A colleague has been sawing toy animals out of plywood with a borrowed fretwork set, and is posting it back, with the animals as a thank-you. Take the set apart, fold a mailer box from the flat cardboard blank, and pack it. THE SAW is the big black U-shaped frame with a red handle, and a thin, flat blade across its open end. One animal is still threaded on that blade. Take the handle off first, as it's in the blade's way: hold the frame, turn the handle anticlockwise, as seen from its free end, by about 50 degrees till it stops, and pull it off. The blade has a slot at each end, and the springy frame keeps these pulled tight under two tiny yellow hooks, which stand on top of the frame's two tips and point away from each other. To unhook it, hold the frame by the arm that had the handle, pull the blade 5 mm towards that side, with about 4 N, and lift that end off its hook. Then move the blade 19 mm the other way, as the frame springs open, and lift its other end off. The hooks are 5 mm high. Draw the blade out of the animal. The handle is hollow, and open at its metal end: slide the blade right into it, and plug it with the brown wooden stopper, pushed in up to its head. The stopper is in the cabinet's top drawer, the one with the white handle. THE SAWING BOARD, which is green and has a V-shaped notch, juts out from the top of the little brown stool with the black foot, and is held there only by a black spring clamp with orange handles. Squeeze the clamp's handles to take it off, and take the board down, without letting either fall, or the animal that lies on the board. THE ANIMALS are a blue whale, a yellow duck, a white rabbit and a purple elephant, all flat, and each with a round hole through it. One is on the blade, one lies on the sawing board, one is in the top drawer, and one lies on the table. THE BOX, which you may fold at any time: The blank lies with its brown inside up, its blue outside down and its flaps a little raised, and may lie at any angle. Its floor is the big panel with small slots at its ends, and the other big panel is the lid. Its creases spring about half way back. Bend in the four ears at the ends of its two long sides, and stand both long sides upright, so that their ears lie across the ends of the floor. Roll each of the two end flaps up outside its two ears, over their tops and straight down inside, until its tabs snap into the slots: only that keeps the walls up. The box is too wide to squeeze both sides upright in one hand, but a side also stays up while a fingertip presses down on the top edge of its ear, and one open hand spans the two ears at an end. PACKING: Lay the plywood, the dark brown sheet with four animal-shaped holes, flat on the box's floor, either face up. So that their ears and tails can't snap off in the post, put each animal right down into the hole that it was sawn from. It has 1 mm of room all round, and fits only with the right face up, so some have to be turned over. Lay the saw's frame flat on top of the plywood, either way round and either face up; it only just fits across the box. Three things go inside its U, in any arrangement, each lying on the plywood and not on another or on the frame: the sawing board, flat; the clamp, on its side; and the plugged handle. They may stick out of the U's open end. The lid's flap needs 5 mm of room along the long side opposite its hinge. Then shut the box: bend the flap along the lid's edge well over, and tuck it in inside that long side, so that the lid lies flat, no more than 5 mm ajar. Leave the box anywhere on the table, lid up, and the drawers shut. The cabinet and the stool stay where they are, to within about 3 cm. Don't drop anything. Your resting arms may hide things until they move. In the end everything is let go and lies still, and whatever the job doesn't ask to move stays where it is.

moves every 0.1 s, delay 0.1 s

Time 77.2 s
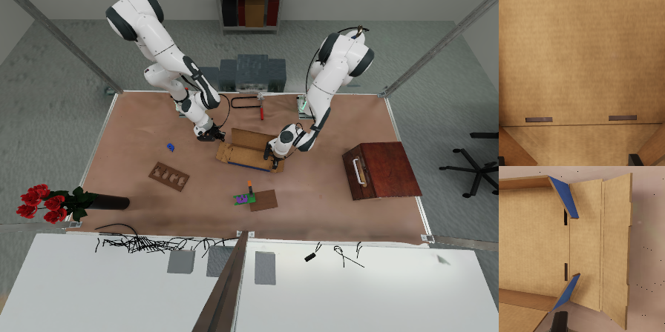C572 R451739372537593492410537521001e380598444 L541759337495600498523503597088e600617409

L496508522504499499500
L496508522504499499500
L496508522504499499500
L496508522504499499500
L496508522504499499500
L496508522504499499500
L496508522504499499500
R486503497499500498500 L496508522504499499500
R473508493499500495500 L496508522504499499500
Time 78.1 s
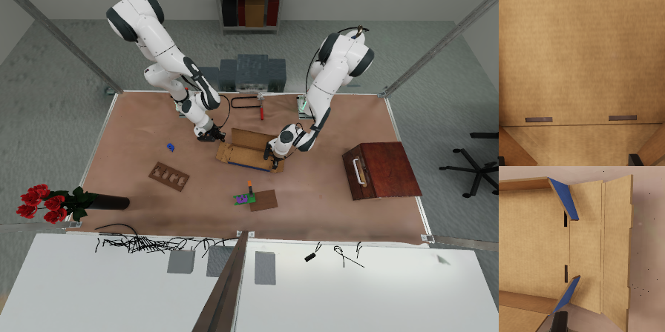C572 R451739371537592492410538522001e380598443 L541759337495600498523503597088e600617409

R460513489498500494500 L496508522504499499500
R465512492499500496500 L496508522504499499500
R464514493500499496500 L496508522504499499500
R467515495500499495500 L496508522504499499500
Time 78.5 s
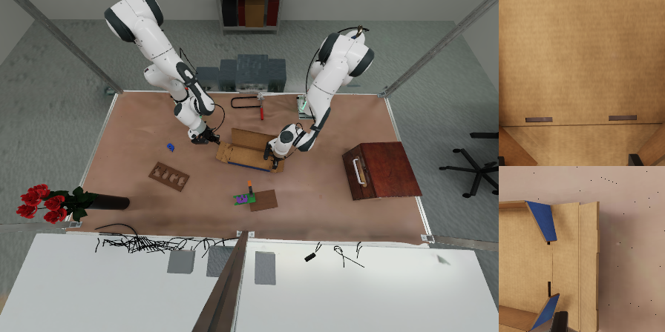C572 R440742367542590489412544521001e379599442 L541759337495600498523503597088e600617409

R466516496500499494500 L496508522504499499500
R470525496501499494500 L496508522504499499500
R477533496501499495500 L496508522504499499500
R491542498501499497500 L496508522504499499500
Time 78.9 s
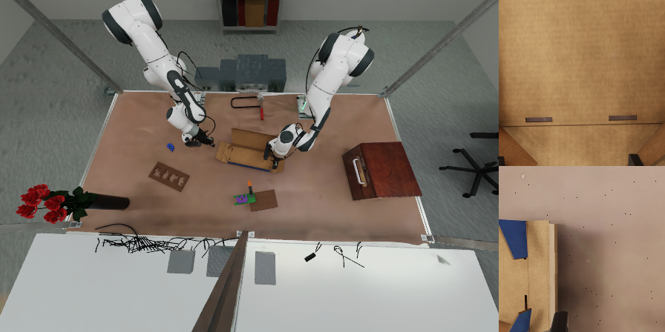C572 R431746364547588487415548520001e378600438 L541759337495600498523503597088e600617409

R503549499 L496508522504499499500
R514550498 L496508522504499499500
R518549496 L496508522504499499500
R525535494 L496508522504499499500
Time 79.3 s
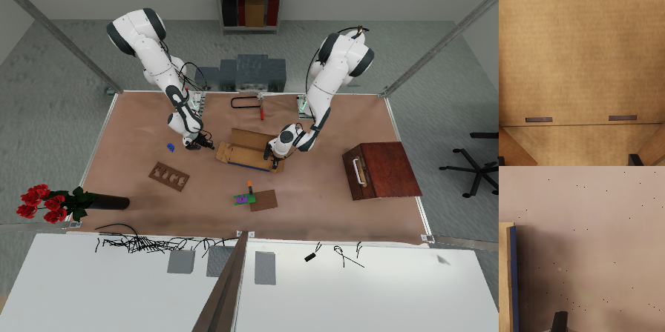C572 R429758364549586487416550520001e382604428 L541759337495600498523503597088e600617409

R530521493 L496508522504499499500
R532503493 L496508522504499499500
R532490494 L496508522504499499500
R530480495501501500515 L496508522504499499500
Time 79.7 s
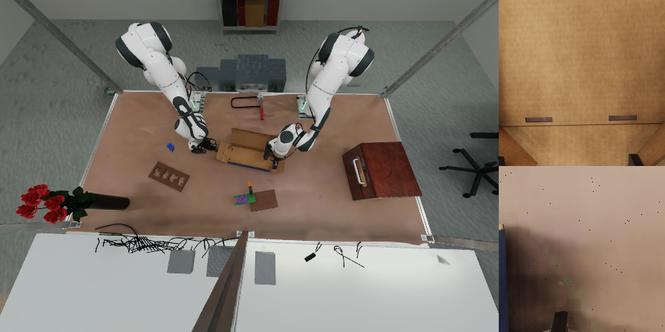C572 R437765362549586489416550519001e387610421 L541759337495600498523503597088e600617409

R527475497501501500515 L496508522504499499500
R526472497501500501534 L496508522504499499500
R525469498501500502522 L496508522504499499500
R528470499502500505536 L496508522504499499500
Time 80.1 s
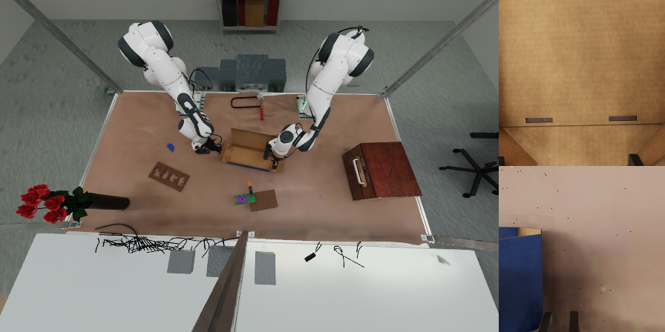C572 R444761359548587489415549519029e388610422 L541759337495600498524503597088e600617409

R531472500502501508523 L496508522504499499500
R534479500502501507519 L497508522504499499500
R535487499501501505509 L497508522504499499500
R524497501 L496508522504499499500
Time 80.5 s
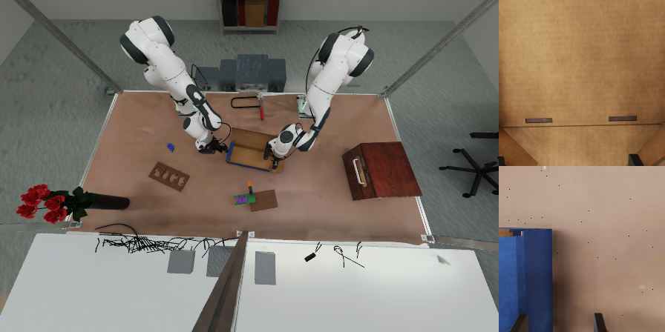C572 R452756358542590490412543520055e390609425 L541758337494600498524504597088e600617409

R514505500 L497509523505499499500
R510510498 L498509524505499499500
R511513497502501503500 L498509523505499499500
R518511496502501505491 L498509523505499499500
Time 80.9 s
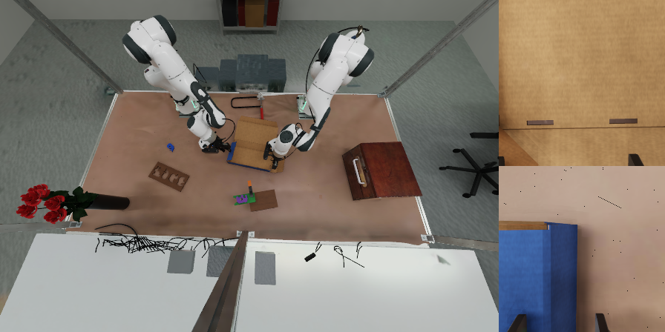C572 R456756358542590491412543520055e393610425 L541759337494600498524504597088e600617409

R524509495502501507491 L498509522505499499500
R526507496503501510482 L498509522505499499500
R524508497503501512491 L498508521504499499500
R516510500505501518491 L498508521504499499500
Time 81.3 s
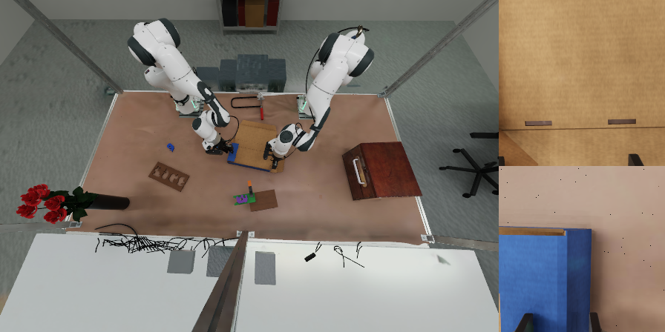C572 R461756356536593492409537520041e396611425 L541759338494600498524503597088e600617409

R508513502506501522500 L498508521504499499500
R502515502506501524494 L498508521504499499500
R501517502506501523494 L498508521504499499500
R500518501505501520494 L498508521504499499500
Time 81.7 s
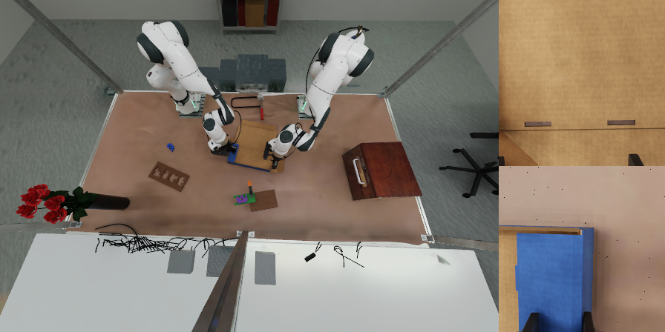C572 R462758356515599497404515522032e405614430 L541759338494600498524503597088e600617409

R501519500503501515492 L498508521504499499500
R499519500502501511492 L499508521504499499500
R498519500501501508493 L499508521504499499500
R498517501500501507500e513512497 L499508521504499499500
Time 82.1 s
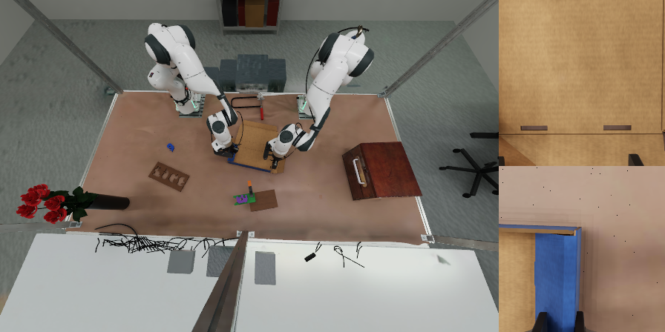C572 R462761356506600500403506522024e410617431 L541759338494600498524503597088e600617409

R498515501500501507500 L499507520504499499500
R498512501500501506500 L499507520504499499500
R498508501500501505500 L499507520504499499500
R498505501500501504500 L499507520504499499500
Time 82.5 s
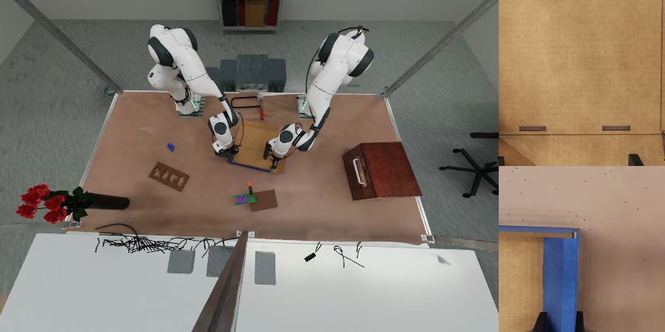C572 R462764356503600500402503522024e412619430 L541759338494600498524503597088e600617409

R498504501500501504500 L499507520504499499500
R498503501500501504500 L499507520504499499500
R498503502500502503500 L499507520504499499500
R498503502 L499507520504499499500
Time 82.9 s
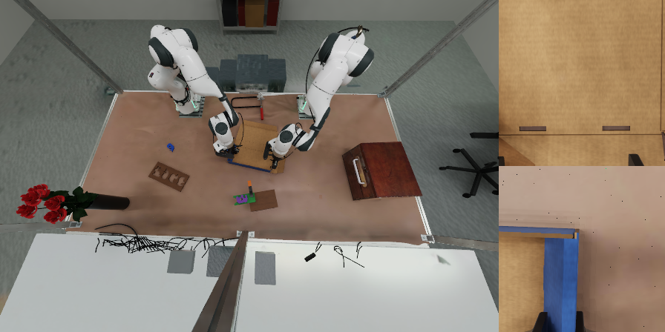C572 R462764356501600500402501522024e412619430 L541759338494600498524503597088e600617409

R499503501 L499507520504499499500
R499502501 L499507520504499499500
L499507520504499499500
L499507520504499499500
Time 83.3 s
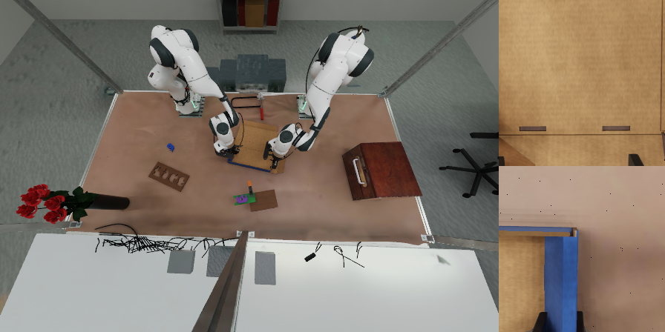C572 R462765357500600500403500523024e413620430 L541759338494600498524503597088e600617409

L499507520504499499500
L499507520504499499500
L499507520504499499500
L499507520504499499500
L499507520504499499500
L499507520504499499500
L499507520504499499500
L499507520504499499500
L499507520504499499500
L499507520504499499500
L499507520504499499500
L499507520504499499500
L499507520504499499500
L499507520504499499500
L499507520504499499500
R503492502500500497513 L499507520504499499500
R507485503499501495513 L499507520504499499500
R508481502498501487522 L499507520504499499500
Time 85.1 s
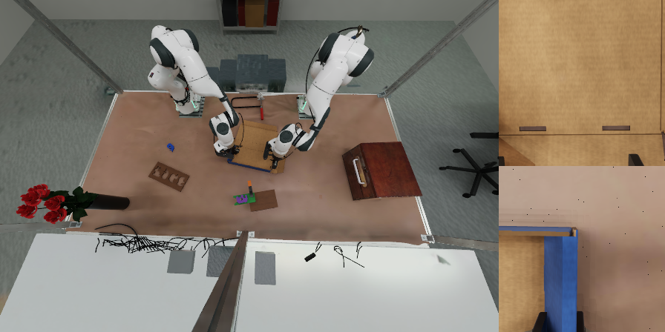C572 R462765356500600500403500523036e412619430 L541759338494600498524503597088e600617409

R509478502496501480510 L499507520504498499500
R506480504495500474509 L499507520504499499500
R501481505494500473500 L499507520504498499500
R493481505493500476509 L499507520504498499500
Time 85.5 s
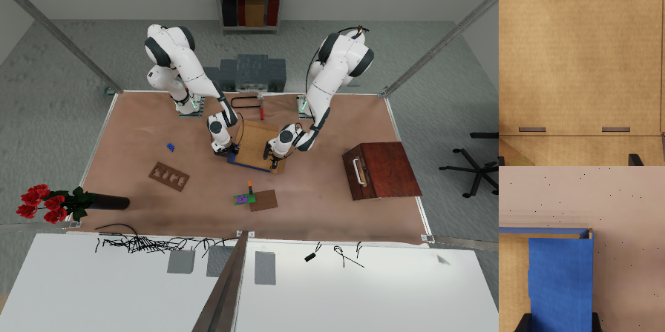C572 R465762356521598497405521525046e406617427 L541759338494600498524503597088e600617409

R487481505493500481509 L499507520504498499500
R480484507494499486509 L499507520504498499500
R474487509495499490500 L499507519504498499500
R476484508496499493500 L499507519504498499500
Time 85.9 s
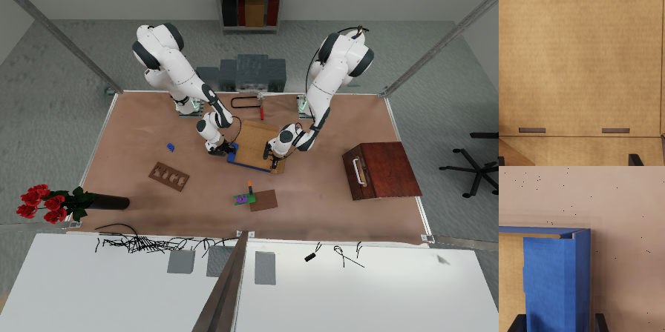C572 R462760357537593493410537524055e398614423 L541759338494600498524503597088e600617409

R480479507497500496500 L499507519504498499500
R486471506497500498500 L499507519504498499500
R492464508 L499507519504498499500
R494455515499499502460 L499507519504498499500
